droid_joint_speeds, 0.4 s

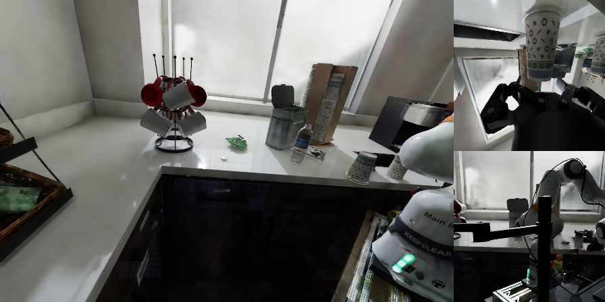R joints -76 23 -41 -138 87 75 -156, 471 74 123, 26 97 -5, -97 26 3, 89. Camera -655 160 392, 68 60 -42, 70 -71 11

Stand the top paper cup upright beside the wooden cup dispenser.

[-0.10, 0.29, 0.13, 0.11, 0.07, -0.09, -0.15, 0.00]
